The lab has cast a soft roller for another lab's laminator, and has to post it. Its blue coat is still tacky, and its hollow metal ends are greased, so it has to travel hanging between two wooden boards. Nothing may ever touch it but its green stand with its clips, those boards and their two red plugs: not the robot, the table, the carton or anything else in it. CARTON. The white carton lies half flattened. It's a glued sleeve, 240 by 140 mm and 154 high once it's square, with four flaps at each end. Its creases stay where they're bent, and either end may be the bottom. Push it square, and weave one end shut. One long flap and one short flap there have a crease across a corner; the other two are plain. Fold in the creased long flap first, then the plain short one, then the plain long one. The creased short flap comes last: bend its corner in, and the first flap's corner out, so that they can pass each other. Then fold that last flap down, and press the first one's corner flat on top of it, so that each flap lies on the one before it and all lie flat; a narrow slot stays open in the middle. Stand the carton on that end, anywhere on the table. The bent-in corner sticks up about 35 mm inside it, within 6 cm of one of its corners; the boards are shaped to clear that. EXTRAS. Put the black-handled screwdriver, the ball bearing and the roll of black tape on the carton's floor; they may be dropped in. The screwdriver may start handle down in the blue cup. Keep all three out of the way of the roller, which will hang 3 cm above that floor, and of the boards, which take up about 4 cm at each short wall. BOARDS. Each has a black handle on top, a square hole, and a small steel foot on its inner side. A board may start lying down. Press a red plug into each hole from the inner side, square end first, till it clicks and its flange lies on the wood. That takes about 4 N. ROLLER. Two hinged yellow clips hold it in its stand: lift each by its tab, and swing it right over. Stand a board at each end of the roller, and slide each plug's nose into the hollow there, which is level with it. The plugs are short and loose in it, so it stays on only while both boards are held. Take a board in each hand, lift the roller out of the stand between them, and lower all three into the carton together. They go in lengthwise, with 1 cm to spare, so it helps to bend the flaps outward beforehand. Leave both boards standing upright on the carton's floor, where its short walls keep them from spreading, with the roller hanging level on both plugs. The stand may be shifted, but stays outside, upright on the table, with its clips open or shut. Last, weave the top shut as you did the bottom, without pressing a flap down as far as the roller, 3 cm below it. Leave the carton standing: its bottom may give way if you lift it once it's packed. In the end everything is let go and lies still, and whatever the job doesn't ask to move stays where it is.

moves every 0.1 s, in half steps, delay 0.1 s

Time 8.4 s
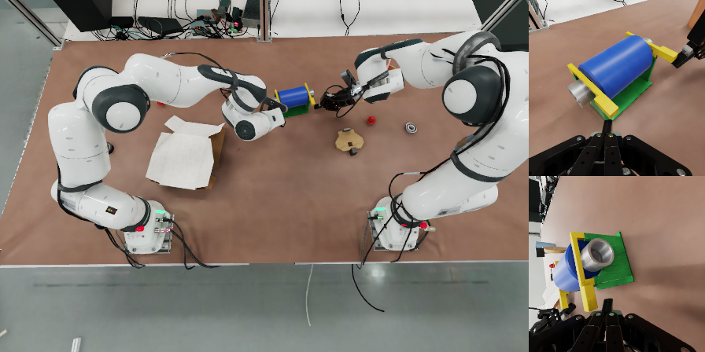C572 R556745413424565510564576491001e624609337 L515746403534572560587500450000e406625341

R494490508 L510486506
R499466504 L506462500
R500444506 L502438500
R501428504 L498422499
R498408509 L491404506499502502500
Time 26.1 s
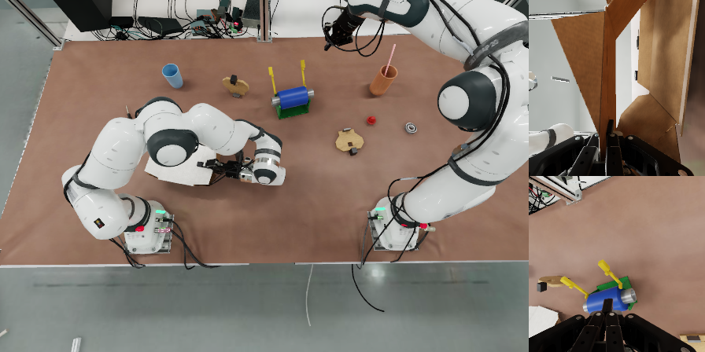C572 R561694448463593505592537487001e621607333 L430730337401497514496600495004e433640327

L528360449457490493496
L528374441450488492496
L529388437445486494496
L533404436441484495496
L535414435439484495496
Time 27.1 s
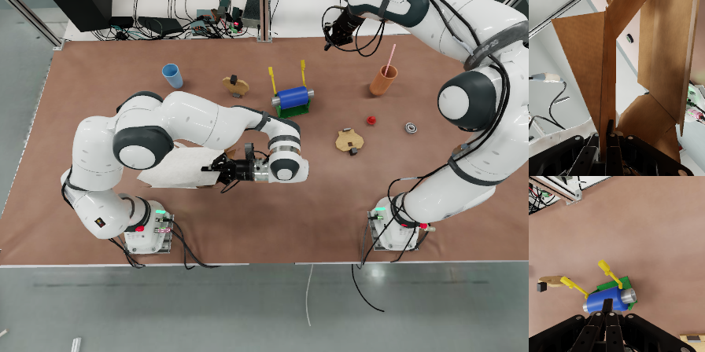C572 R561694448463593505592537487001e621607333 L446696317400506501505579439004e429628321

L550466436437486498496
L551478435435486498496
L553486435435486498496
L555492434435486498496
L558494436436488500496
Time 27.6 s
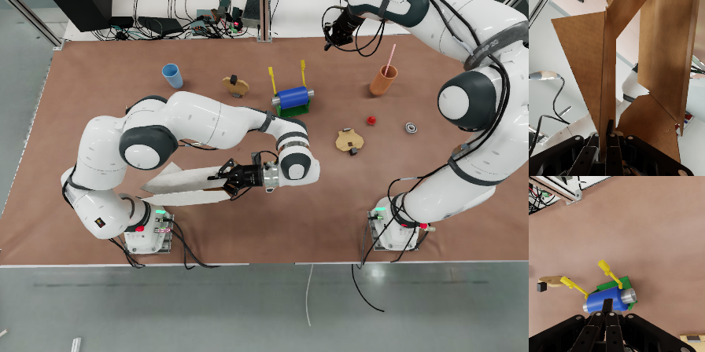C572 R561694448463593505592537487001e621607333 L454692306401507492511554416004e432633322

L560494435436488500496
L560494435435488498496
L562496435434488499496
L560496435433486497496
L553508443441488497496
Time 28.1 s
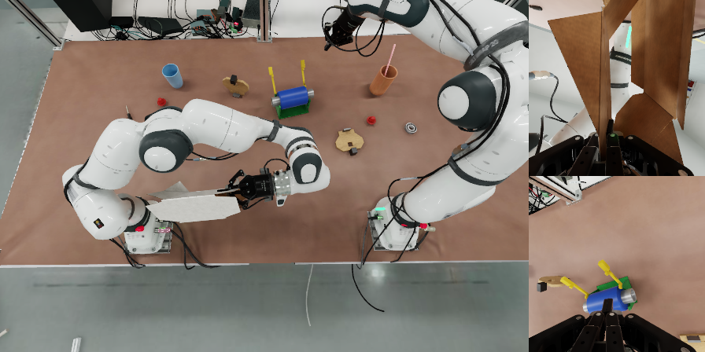C572 R561694448463593505592537487001e621607333 L463692295401503484516522404004e438643322

L548516453448488497496
L533534469462492497496
L525550477472492497496
L514556492481492497496
L510562506486494495496
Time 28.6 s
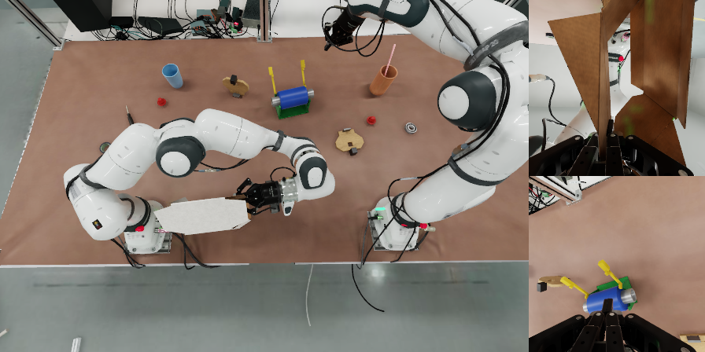C572 R561694448463593505592537487001e621607333 L467698291402498481518505402004e443653321

L505568519490494494496
L503572528494494493496
L502574531494494493496
L502576531496494493496
L500578525496494493496
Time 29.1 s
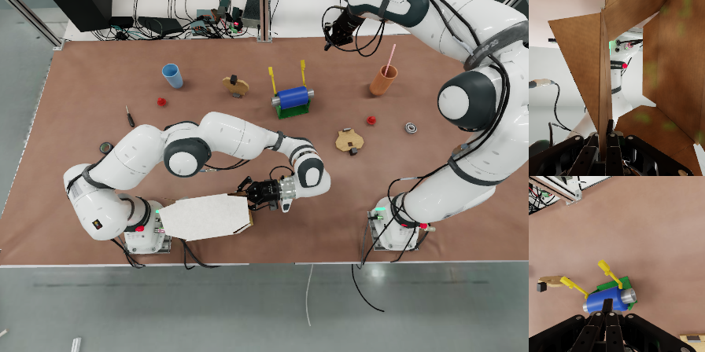C572 R561694448463593505592537487001e621607333 L467708297402497482518506402004e444659323

L502578522496494493496
L502574516496494493496
L505568511496494493496
L506550507496496493496
L507544504496496493496
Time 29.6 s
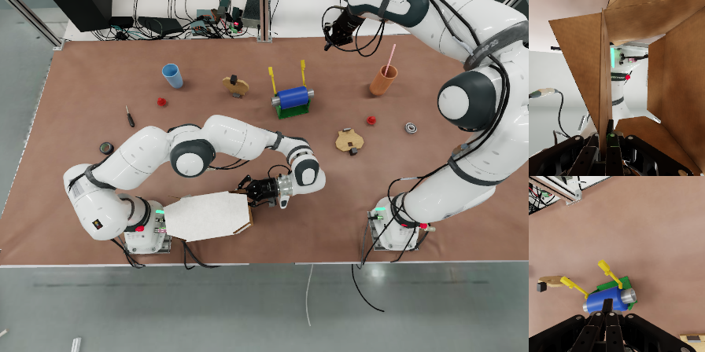C572 R561694448463593505592537487001e621607333 L465719301402497480519507402004e444664324

L507538502496496493496
L506536500498496492496
L508530500498498492496
L508528500498498492496
L508528498496498493496
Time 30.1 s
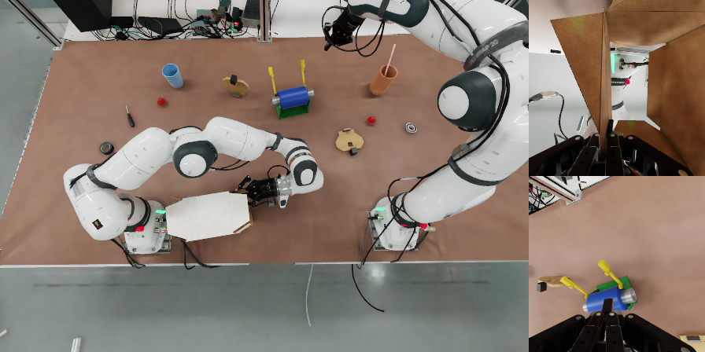C572 R561694448463593505592537487001e621607333 L465724302402497480520507402004e445668324

L508530498496498493496
L508534498496498493496
L508532498496498493496
L510526498496498493496
L508526498498498492496
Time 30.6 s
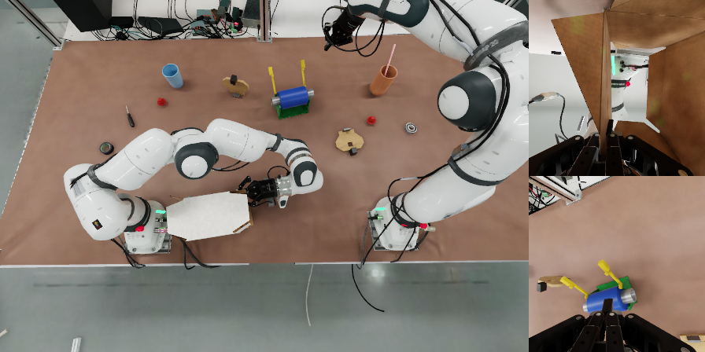C572 R561694448463593505592537487001e621607333 L465725302402497480520507402004e445669324

L508526498498498492496
L508526498498498492496
L508526498496498493496
L508526498496498493496
L508526498496498493496
L508526498498498492496
L508526498498496492496
L508526498498496492496
L508526498496496493496
L507526496496496493496
L507526496496496493496
R486494487498490509499 L506496499498494490496
R472486472496478517499 L506466500499490490496
R471486468497476519499 L505456503501488489496
R468480457496472526499 L500438516506474484496
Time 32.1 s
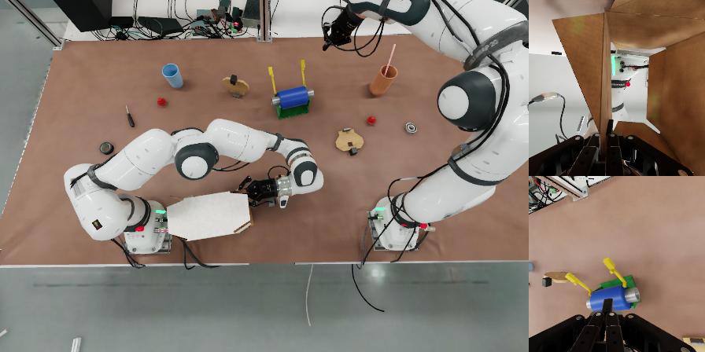C572 R557693446457590502590543494001e621607333 L466725302402499479521508402004e444666325

R464476449498468532499 L492424527510462481496
R462472440499464537499 L480418542513452480496
R460470434500462539499 L466416554516446481496
R461472429504464540499 L459418556516444483496
R460472424507466542499 L455422551517444485496
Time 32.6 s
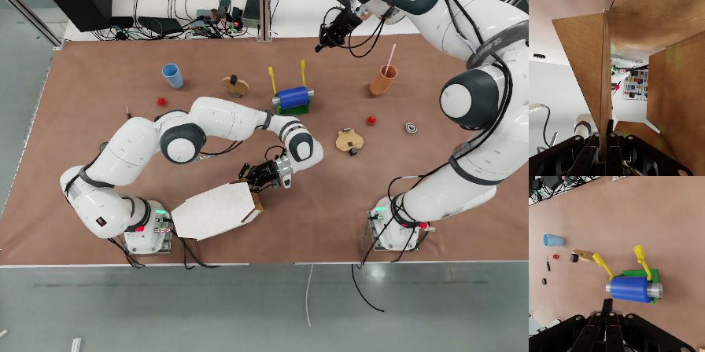C572 R548688440438578492577562514001e622607333 L467716312411514456546510412004e434653334

R461472421510470545499 L457426542517444485496
R462470415511472545499 L459430535515446488496
R465468412514474546499 L463430532515446488496
R467466411518476545499 L465432532516446490496
R466464410520480544499 L467432531514444490496
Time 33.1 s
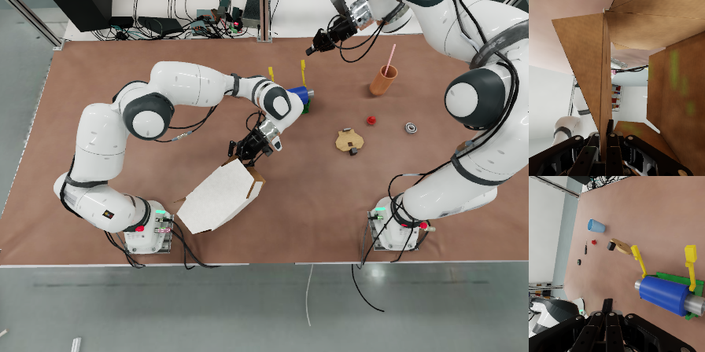C572 R538684431419557486551580533001e624606332 L463706325432527432573512432004e416635342

R466466410522484544499 L469434533514442490496
R468466409524488543499 L471434532512440491496
R468468409524490543499 L473436532510440491496
R468468409526494543499 L475436531510440489496
R468468409528496544499 L477436533508438490496
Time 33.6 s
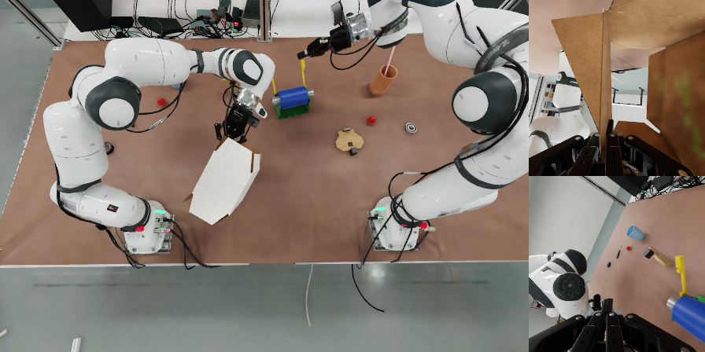C572 R528678422406533487522584550001e625604329 L459697337460537416592510461004e401622340

R469470411529500542499 L479438532508438490496
R471470410529504542499 L480438534506438492496
R466472416529508540499 L482438536506438492496
R463474419531510540499 L484438535504438493496
R447482431521506526499 L486440535502438491496
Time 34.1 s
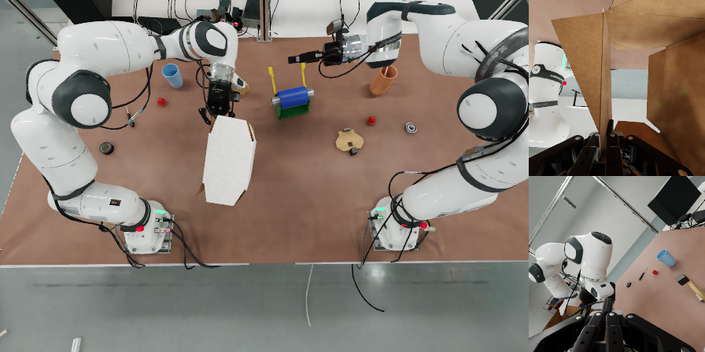C572 R519673413400506494500575567001e625602325 L455688348494542409600505495004e389612334

R433490441512504514499 L488442534502440491496
R445492454 L493454520500452494496
R462498466 L495454522500452494496
R484502477 L498450525498448492496
R498502486 L499444535498442490496
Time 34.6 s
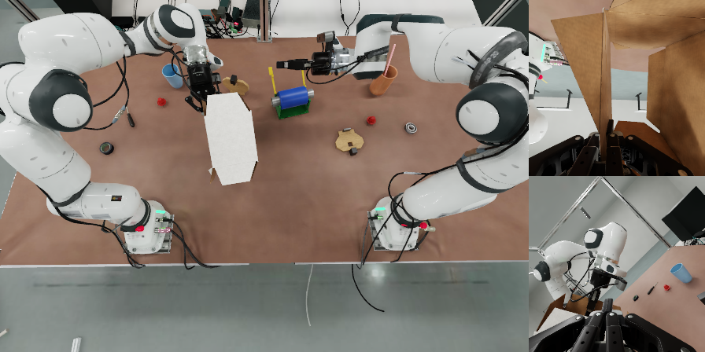C572 R509671407400499496496571571001e623602324 L452680358522542412597500524004e381606328

R501502487 L491440544496438491496
R501502487 L488438549495436489496
R501502487 L488438549495434489496
R501502487 L490438548493436487496
R501502487 L492438548493436487496
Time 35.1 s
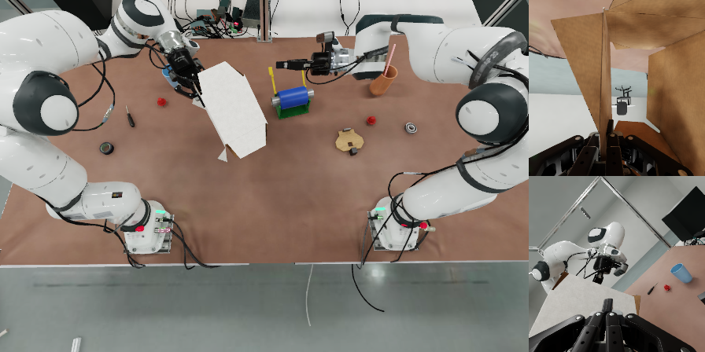C572 R509671407400499496496571571001e623602324 L449671370553537424583494555004e376602321

R501502487 L492438548490436486496
R503500487 L492438550490436486496
R505498488 L490438550488436485496
R508498490 L489438552488438485496
R508498492 L489438552487438483496
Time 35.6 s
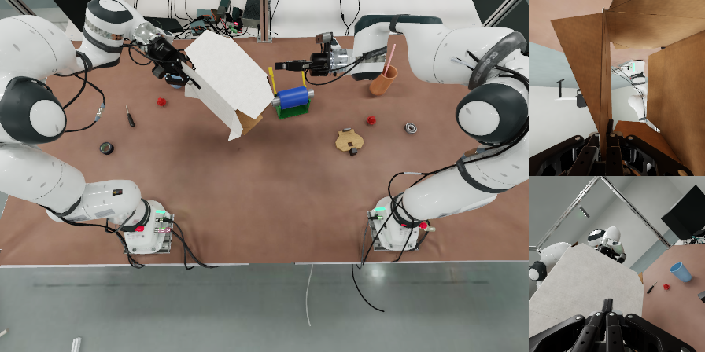C572 R509672406400500496497571571001e623602323 L447662382579527445559491580004e373599312

R508498492 L487438555485438483496
R508498492 L485438555485438481496
R508500492 L483438556485440481496
R508500492 L488452534488454486496
R508500492 L488454532488458486496
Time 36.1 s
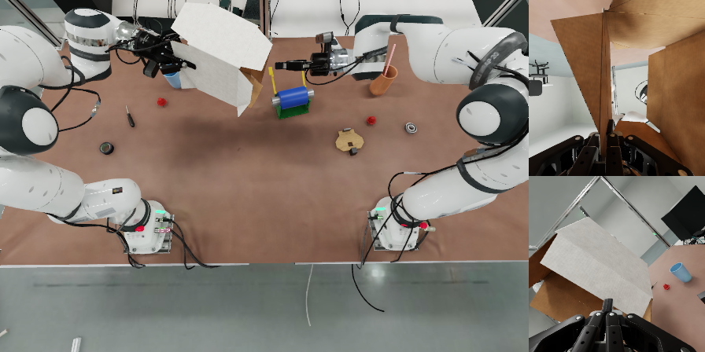C572 R509671406400500496497570571001e623602323 L444653393595515472530492595004e373597304

R506500492 L489454530488460485496
R505500495 L488454534488460485496
R505500495 L487464522491468488496
R505500495 L486466518491472490496
R505500495 L487466516491474490496
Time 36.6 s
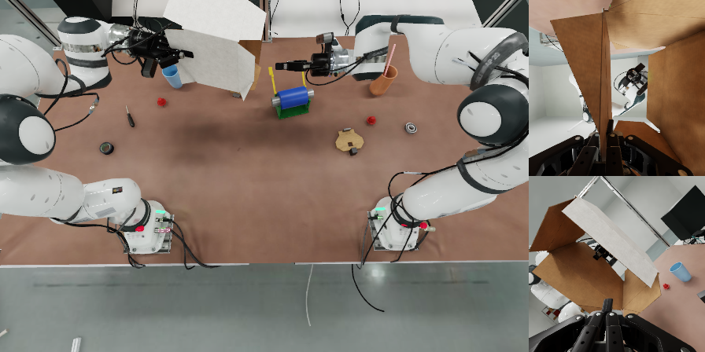C572 R509671406400500496497571571001e623601323 L443649399599508487514495599004e373596299

R503500495 L488466518491474490496
R503500495 L487468516491476490496
R503498495 L487470514491476490496
R503498497 L486470512491478490496
R503498497 L486470512491478490496
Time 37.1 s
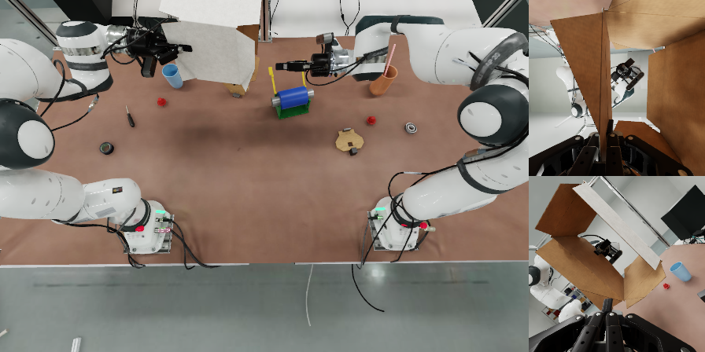C572 R509671406400500496497571571001e623601323 L443646403600504495505497600004e374595297

R503500497 L487472507492480492496
R503500497 L488476503494484493496
R503500497 L489478499495486495496
R503500497 L489480499495488495496
L489480499495488495496
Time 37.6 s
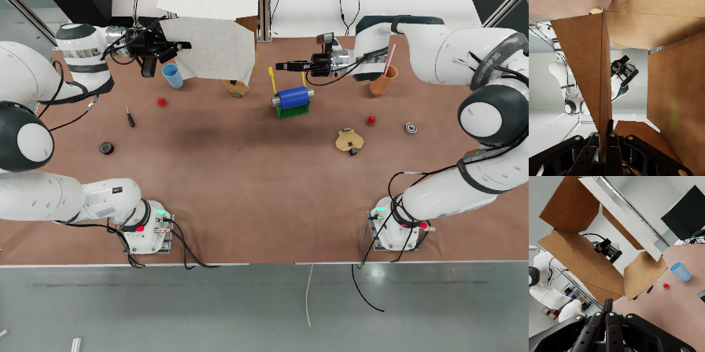C572 R509672406400500496497571571001e623601322 L442645404600502499501498600004e374595296

L489480499495488495496
L491480498495488495496
L491480498495488497496
L491480498495488497496
L491480498495490497496
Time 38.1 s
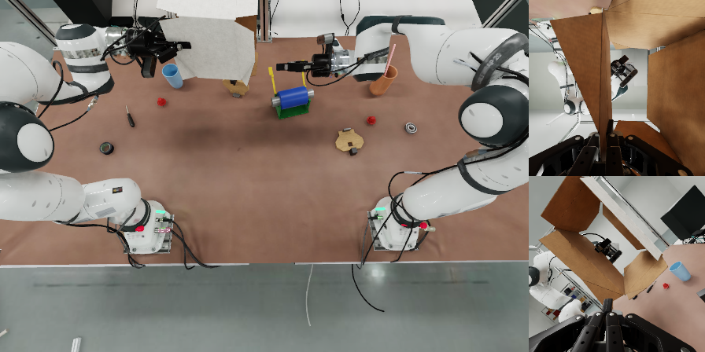C572 R510672405400500496497571571001e623601322 L442645404600502499501498600004e374595296

L491480498497490495496
L491480498497490495496
L491480498497490495496
L491480498497490495496
R484524494 L491480498497490495496
R469550485 L491480498497490495496
R463562483 L493484496495492497496
R452580483 L494490493496494499496
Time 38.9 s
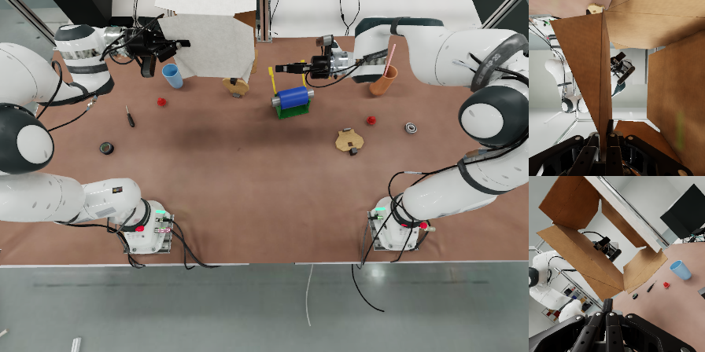C572 R508674403400500497498572570001e623602323 L442644405600500502498499600004e374595294

R447590485 L497496495
R448586491
R434578494
R419568500
R405544508
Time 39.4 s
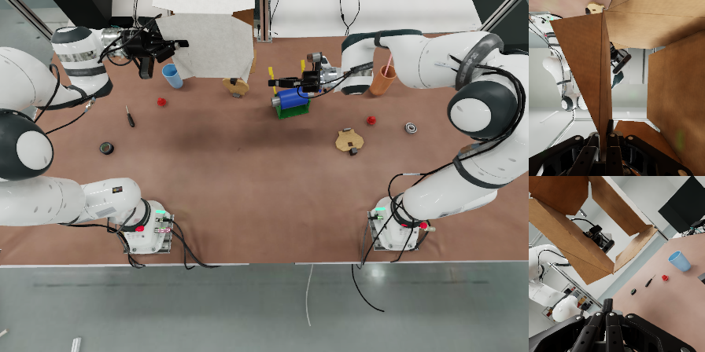C572 R501687399400500497498573569001e619605329 L441643404600500503497500600004e375595292

R397528516
R413502524506498500499
R432484532506498500499
R456470536
R471464539
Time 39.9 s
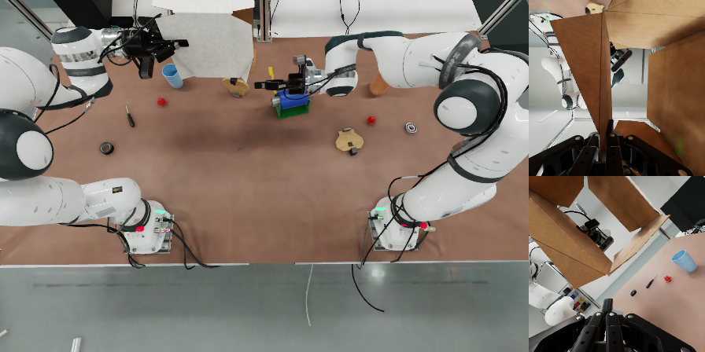C572 R489686400400500496497571570001e615608332 L441643404600500504496501600004e375595292

R475466538
R474470536
R470480537
R466488536
R470500526501496496499
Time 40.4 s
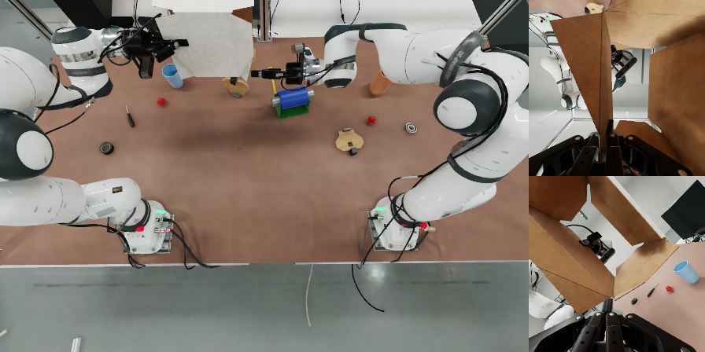C572 R487678406400498498498571570001e615608332 L441643404600500504496501600004e375595292

R472510520501494496499
R476518512501494496499
R478522510501494496499
R507522504501494496499
R529520499501494496499
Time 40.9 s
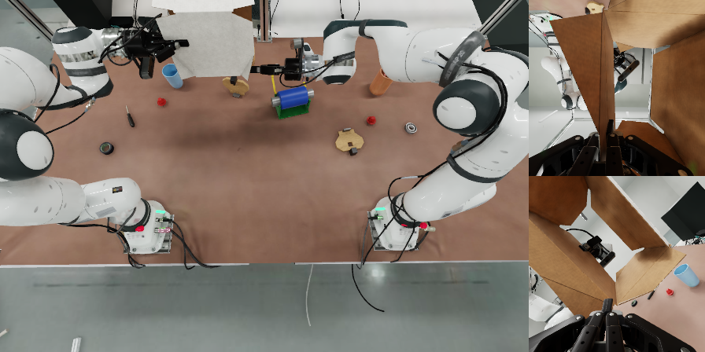C572 R486676407400498498498571570001e615608332 L441643404600500504496501600004e375595292

R546518494501494496499
R544516493501494496499
R542510479501494498499
R537504466501492498499
R531502459501492498499
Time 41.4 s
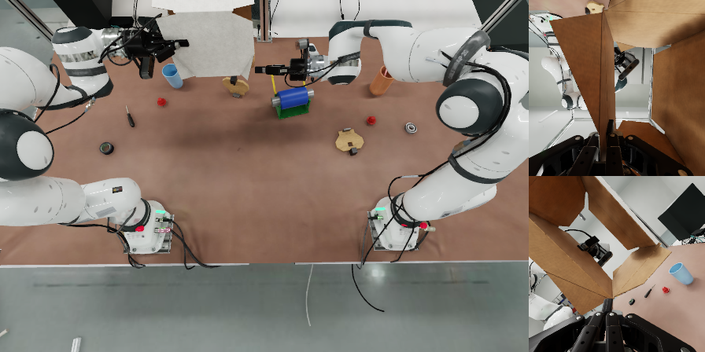C572 R492678407400499499499572570001e617607331 L441643404600500504496501600004e375595292

R529502460501492498499
R526502464502494500499
R523502469502494500499
R522502474502494500499
R521500476504496501499
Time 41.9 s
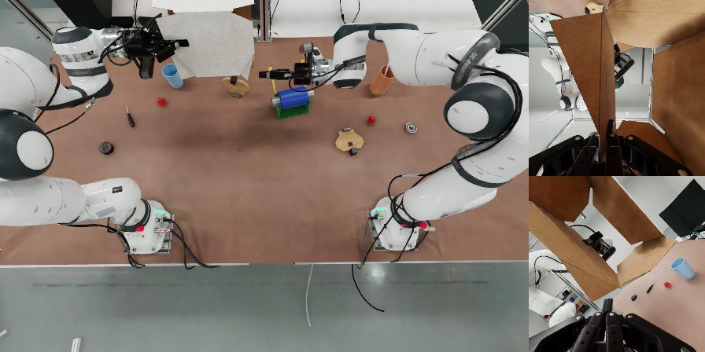C572 R495678402400500498499572569001e618605328 L441643404600500504496501600004e375595292

R521500478504496501499
R516500481504496501499
R513498486504496501499
R508498492504496501499
R507498494505496503499
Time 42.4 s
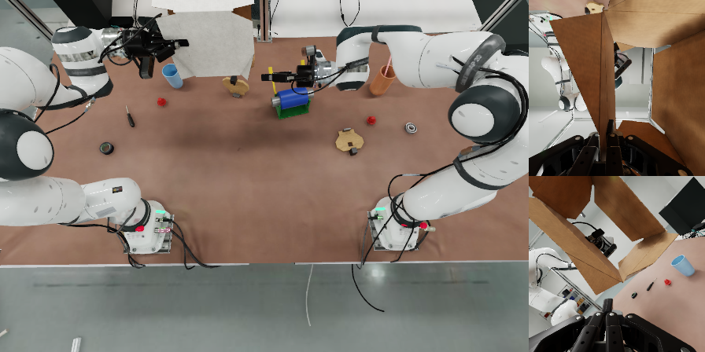C572 R497678400400501498499572569001e619604326 L441643404600500504496501600004e375595292

R507498494505496503499
R507500494505496503499
R507500496505496503499
R505500497505496503499
R505498497505496503499
R505500497504496501499
R505500497504496501499
R505500497
R505500497
R505500497504496501499
R505500495
R502502493
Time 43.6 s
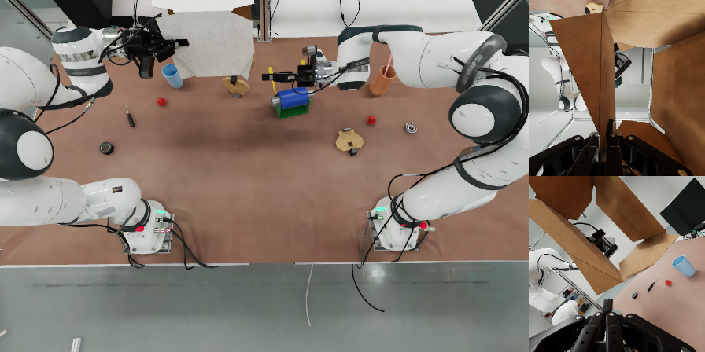C572 R497678400400500497498572569001e619603326 L441643404600500504496501600004e375595292

R500504494
R498504492
R498504492
R498530507
R497556521
R495564530
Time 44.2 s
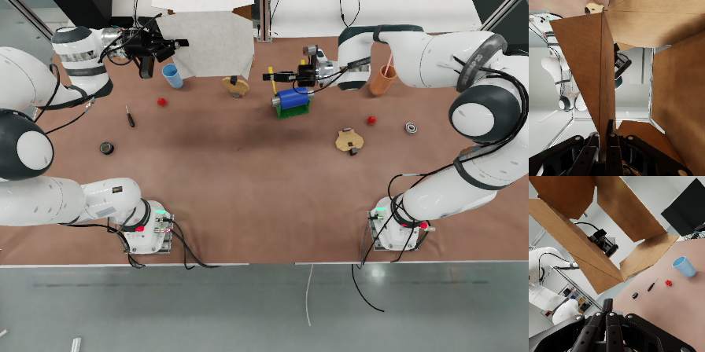C572 R498679400400501497498571570001e619604327 L441643404600500504496501600004e375595292

R469568533
R443560533
R418538527
R405520522
R418498525
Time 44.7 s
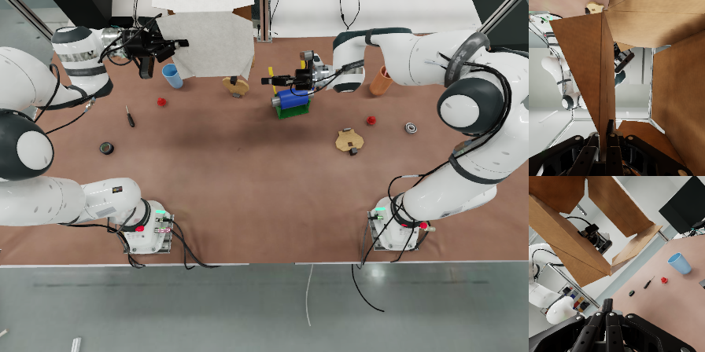C572 R494687402400500495497571570001e617608332 L441643404600500504496501600004e375595292

R436478531
R456466536
R469462541
R471466540496504499499
R469468539495502497499
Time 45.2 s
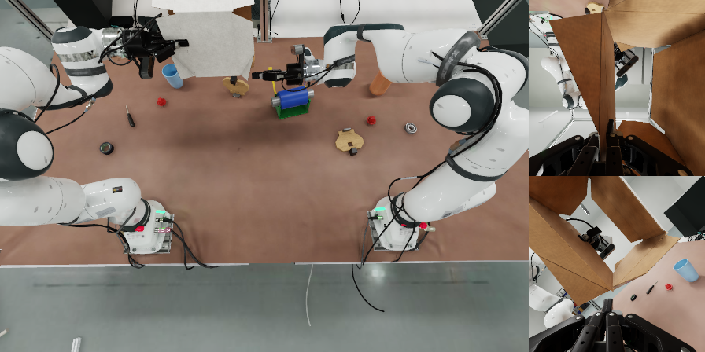C572 R487680406400499495496569572001e614610334 L441643404600500504496501600004e375595292

R462478539495502497499
R456486538495500495499
R460498531495500495499
R466506527493500496499
R471514524493502498499
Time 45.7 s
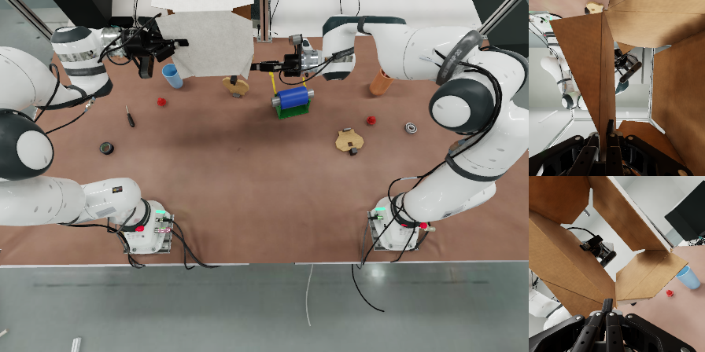C572 R485675409400499495496569572001e614610334 L441643404600500504496501600004e375595292

R474518521493502498499
R504516517493502498499
R527512516493502498499
R545510515495502497499
R542510512495500497499
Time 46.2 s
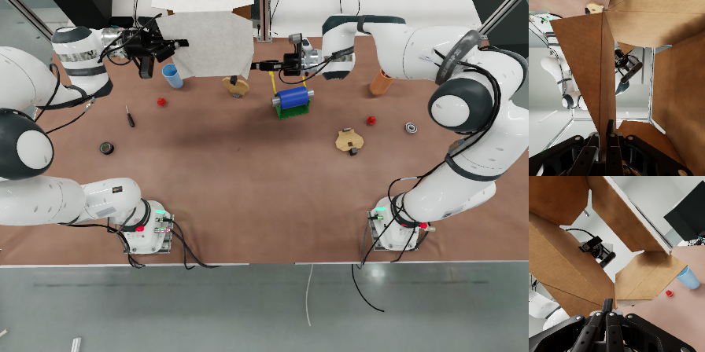C572 R487676411400500496497569572001e614610334 L441643404600500504496501600004e375595292

R542506495
R534502479
R527502470
R525502469
R524500473
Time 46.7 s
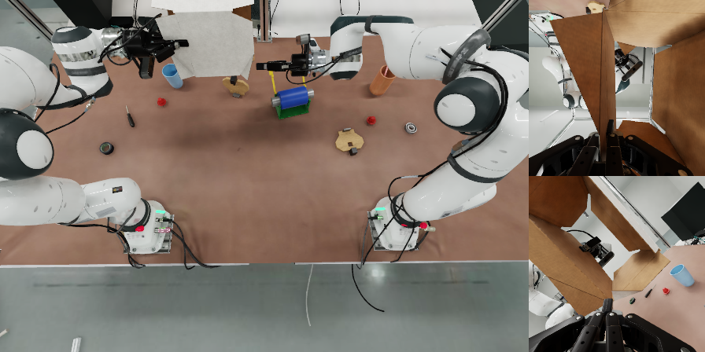C572 R493677409400500496497570571001e617608333 L441643404600500503497501600004e375595292

R521500478
R520500482
R521502484
R519502485
R516500490
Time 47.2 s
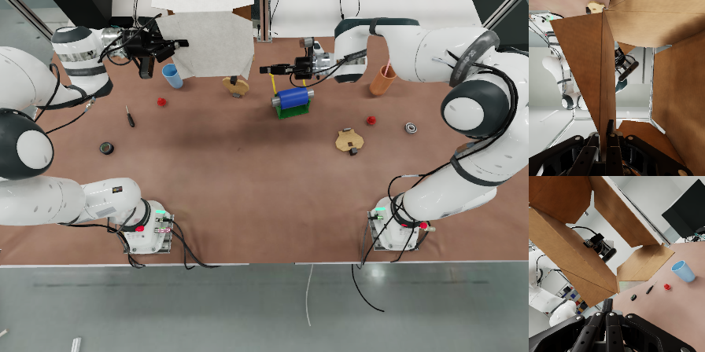C572 R496677406400501495497570571001e618606330 L441643404600500503497501600004e375595292

R511500493
R506498499
hold
hold
hold
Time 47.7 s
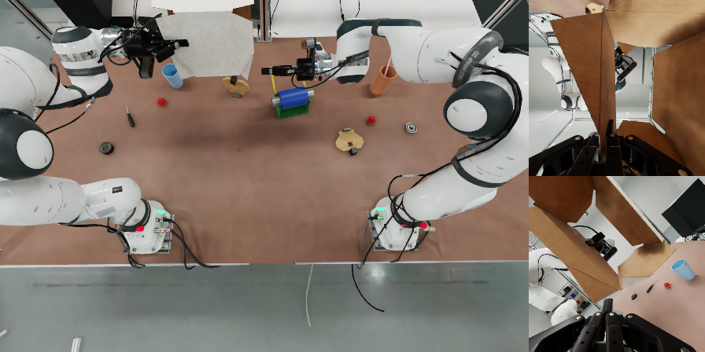C572 R497676405400501495497570571001e619605329 L441643404600500504496501600004e375595292

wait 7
R474508513
R451514527
R433514530
R418514534
R417512540
